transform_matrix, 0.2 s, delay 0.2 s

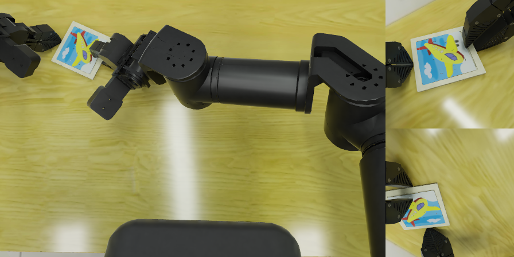R 464 217 19, 31 50 -81, 46 67 59, 19. L 508 337 14, 37 -32 -87, -65 58 -49, 0. Camera 152 -7 857, 17 2 -99, 1 -100 -2
right matrix: -0.833 0.456 0.315 0.464 0.553 0.668 0.497 0.217 0.017 0.588 -0.808 0.019; gripper: 0.019
left matrix: -0.661 -0.652 0.371 0.508 -0.750 0.578 -0.321 0.337 -0.005 -0.490 -0.872 0.014; gripper: 0.000

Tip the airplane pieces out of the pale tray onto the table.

right matrix: -0.764 0.584 0.273 0.453 0.591 0.465 0.659 0.227 0.258 0.665 -0.701 0.040; gripper: 0.020
left matrix: -0.669 -0.647 0.366 0.506 -0.743 0.582 -0.330 0.334 0.000 -0.493 -0.870 0.012
